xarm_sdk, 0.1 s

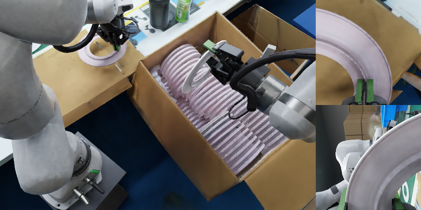R 448 148 315, 9 100 1, 0 1 -100, 49. L 412 498 93, -2 -7 -100, 38 -92 6, 7. Camera 35 -7 863, 33 26 -91, 62 -78 0
right.set_servo_cartesian([447.5, 147.9, 315.1, -89.5, -0.1, -5.1])
right.set_gripper_position(463)
left.set_servo_cartesian([411.6, 497.7, 93.1, 176.8, 2.5, 22.2])
left.set_gripper_position(62)

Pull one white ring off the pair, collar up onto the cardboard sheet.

right.set_servo_cartesian([447.7, 147.9, 315.4, -89.6, -0.1, -5.1])
right.set_gripper_position(91)
left.set_servo_cartesian([408.5, 499.9, 72.4, 178.8, 1.0, 22.3])
left.set_gripper_position(2)
